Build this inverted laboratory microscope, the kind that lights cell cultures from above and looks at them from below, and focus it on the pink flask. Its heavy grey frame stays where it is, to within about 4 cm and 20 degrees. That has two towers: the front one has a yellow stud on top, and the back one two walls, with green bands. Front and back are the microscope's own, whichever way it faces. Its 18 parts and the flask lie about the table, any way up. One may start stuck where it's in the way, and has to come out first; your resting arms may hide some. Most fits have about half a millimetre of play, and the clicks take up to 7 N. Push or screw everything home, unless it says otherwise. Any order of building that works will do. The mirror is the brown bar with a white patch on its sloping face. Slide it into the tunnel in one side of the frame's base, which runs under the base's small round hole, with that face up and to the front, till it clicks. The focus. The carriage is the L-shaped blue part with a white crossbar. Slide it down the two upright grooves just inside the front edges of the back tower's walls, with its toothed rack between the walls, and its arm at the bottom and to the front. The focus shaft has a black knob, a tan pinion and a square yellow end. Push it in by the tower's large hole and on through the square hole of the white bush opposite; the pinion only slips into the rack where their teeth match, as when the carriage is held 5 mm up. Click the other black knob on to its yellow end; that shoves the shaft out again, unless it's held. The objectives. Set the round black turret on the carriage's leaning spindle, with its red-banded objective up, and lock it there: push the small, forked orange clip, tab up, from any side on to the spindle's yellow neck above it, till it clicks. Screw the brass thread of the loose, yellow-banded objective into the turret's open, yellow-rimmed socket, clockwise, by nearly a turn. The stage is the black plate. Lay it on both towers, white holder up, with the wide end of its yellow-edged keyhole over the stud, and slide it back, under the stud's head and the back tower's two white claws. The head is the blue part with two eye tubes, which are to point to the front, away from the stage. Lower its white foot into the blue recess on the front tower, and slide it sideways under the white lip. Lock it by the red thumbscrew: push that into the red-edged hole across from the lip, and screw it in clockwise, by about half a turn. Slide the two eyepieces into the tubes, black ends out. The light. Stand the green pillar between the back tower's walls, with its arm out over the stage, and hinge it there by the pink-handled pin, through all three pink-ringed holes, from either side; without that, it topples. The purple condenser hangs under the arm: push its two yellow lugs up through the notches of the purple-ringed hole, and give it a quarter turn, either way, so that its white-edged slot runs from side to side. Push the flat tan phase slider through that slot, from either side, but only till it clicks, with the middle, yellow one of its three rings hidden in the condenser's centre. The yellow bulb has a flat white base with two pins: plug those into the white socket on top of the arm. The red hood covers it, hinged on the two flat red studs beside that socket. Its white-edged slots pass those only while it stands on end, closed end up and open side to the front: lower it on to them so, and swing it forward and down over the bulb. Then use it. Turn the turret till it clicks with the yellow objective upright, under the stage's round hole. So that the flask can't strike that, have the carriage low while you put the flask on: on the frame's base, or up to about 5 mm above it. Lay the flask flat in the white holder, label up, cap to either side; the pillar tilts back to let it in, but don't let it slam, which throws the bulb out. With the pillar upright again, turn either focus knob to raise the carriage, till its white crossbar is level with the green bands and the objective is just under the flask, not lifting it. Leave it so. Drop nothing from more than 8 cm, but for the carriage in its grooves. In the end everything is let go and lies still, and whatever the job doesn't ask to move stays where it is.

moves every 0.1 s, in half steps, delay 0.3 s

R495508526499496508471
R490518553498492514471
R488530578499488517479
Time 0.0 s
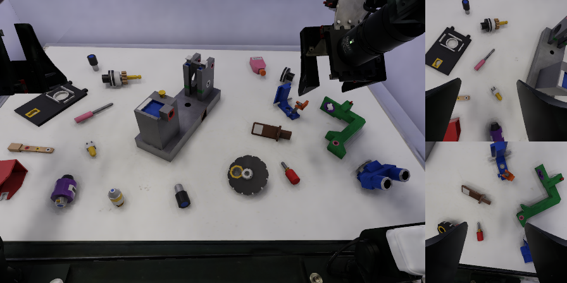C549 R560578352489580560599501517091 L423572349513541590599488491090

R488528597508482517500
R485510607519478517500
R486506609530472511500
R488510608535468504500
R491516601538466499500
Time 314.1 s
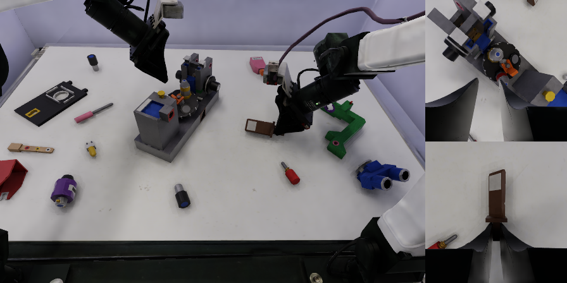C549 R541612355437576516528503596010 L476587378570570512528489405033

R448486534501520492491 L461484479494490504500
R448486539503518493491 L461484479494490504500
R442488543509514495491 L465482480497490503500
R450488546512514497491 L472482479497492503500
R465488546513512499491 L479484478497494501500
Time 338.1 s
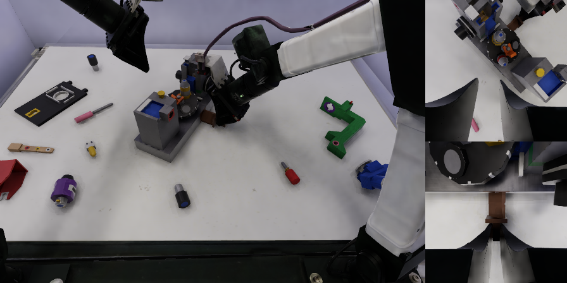C549 R509617365440575526543503590010 L468581375568572517535489407033

R492478523519500512500
R492478523519500512500
R492478523515500511500
R492478523513500510500
R492478523511500509500
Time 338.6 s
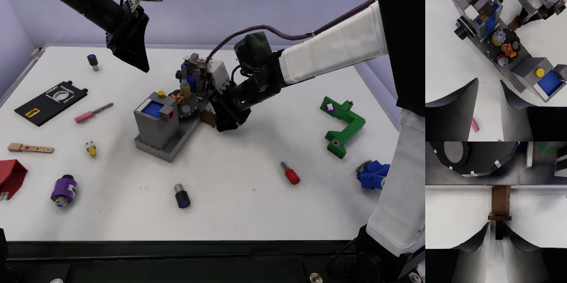C549 R510619363439575527543502590019 L468581375568572517535489407033

R492478523511500509500
R492478523512500507500
R493478521510500507500
R493480521511500505500
R493480521511500505500
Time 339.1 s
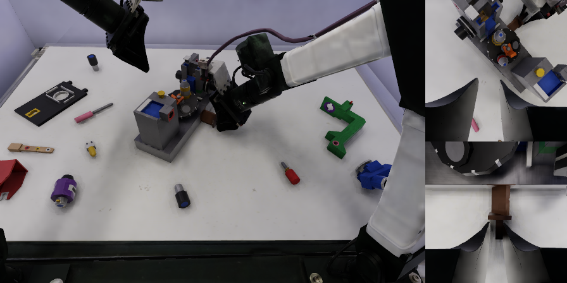C549 R510619363438573528543502590018 L468581375568572517535489407033

R494480519509500504500
R495482517509500504500
R498486514506500501500
R499488513506502501500
R502490510
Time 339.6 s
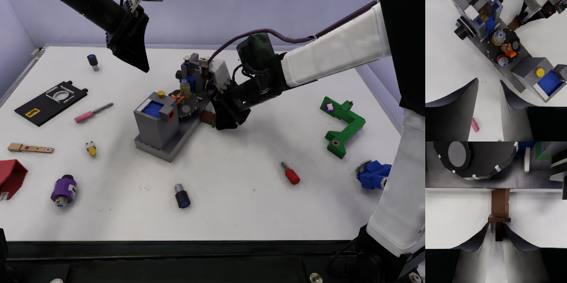C549 R509618364436571529542501591018 L468581375568572517535489407033

R502492510
R503496508
R502500505
R503502503
R503502503
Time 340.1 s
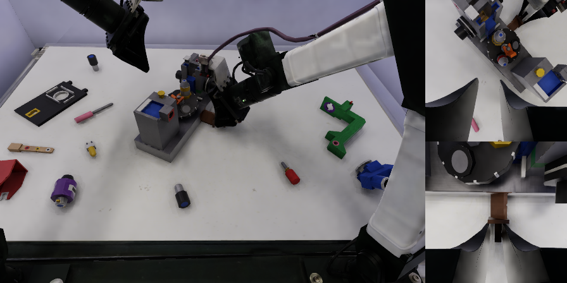C549 R508616364435570530542500591018 L468581375568572517535489407033

R505502504
R503502503
hold
hold
R494502504
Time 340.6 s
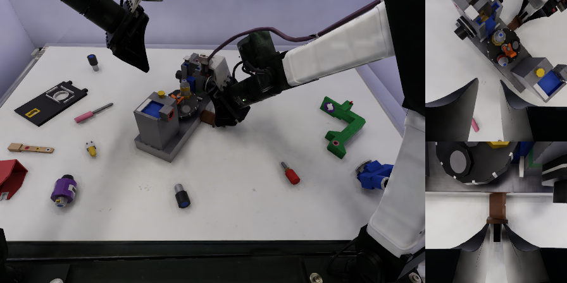C549 R508616365436570531542499591018 L468581375568572517535489407033

R489502506
R489500506
R483500508
R480506507
R481508505
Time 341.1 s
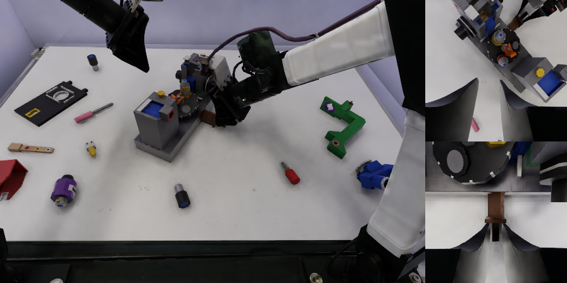C549 R509616365436570532543498590018 L468581375568572517535489407033

R477508508
R475512507
R475512507
R475514507
R475514507
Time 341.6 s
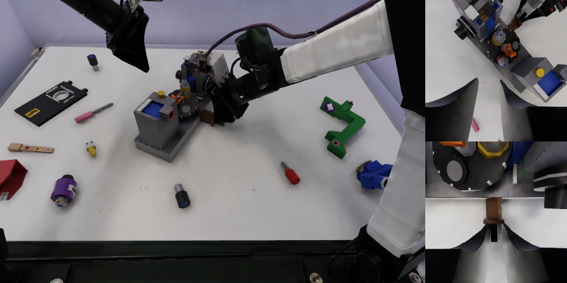C549 R507615367437570533544497590018 L468581375568572517535489407033

R478514506
R478516506
R478516506
R480516507
R478516506
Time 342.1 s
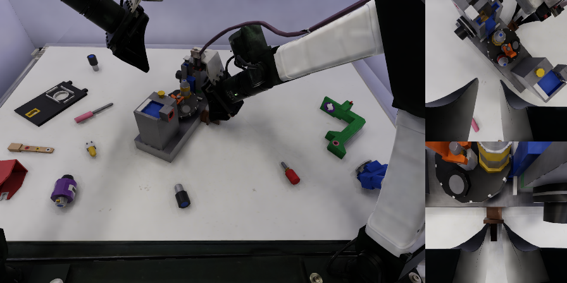C549 R504615368436570533544497590018 L468581375568572517535489407033

R478518506
R481518505
R480518507
R478518506
R480518507
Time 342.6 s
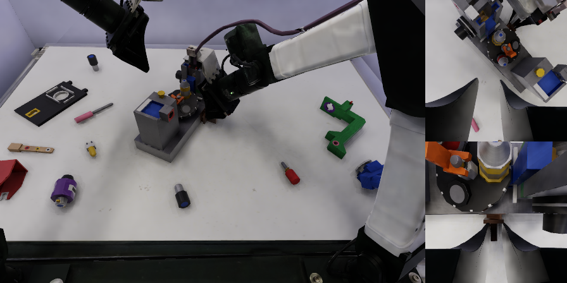C549 R501614369436569533544497590018 L468581375568572517535489407033

R478518506
R475518507
R475516507
R470512509
R500500500500500500500
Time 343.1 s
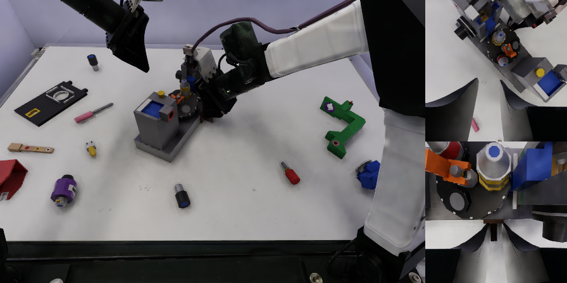C549 R500615370437570532544498590018 L468581375568572517535489407033

hold
hold
hold
R498502499500500500508 L489504506495492502538
R498502499500500500508 L477508512489482506538
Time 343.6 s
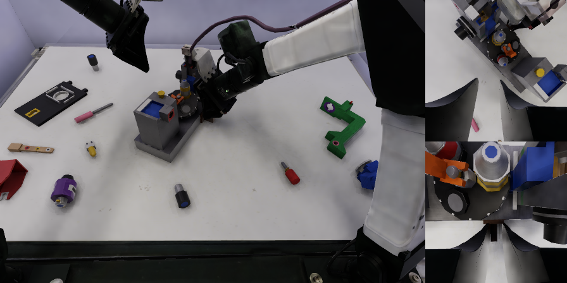C549 R500615370438572532545499589018 L468581375568572517535489407033

R499502497500500500507 L463514519481470509528
L448524524474458510500
R508492492 L437540525466450514500
R518480488 L430554522461446514500
R527472483 L430554520460446513500
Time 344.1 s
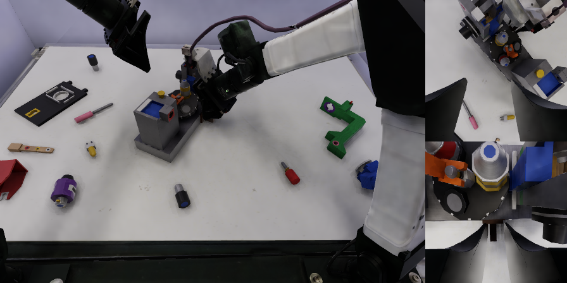C549 R500615370438572532545499589025 L467579377566572521541489409071

R529468478 L432550516461446514500
R527482479 L433544515464444513500
R522502479493496497500 L433544515464444513500
R518520477489496495500 L432544512466442514500
R517526475487496494500 L431544514467442512500
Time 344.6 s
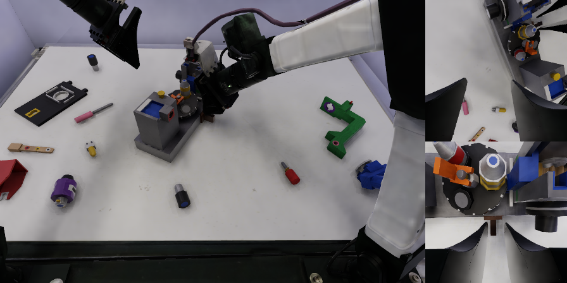C549 R501608370436568536545496589025 L456583382553580527568478430071

R517526475487496494500 L430546511467442512500
R517524477488498493500 L429546509467440512500
R515522480490498493500 L431544509468440513500
R510514487493498497500 L430546507470440513500
R505508493 L430544507471440511500
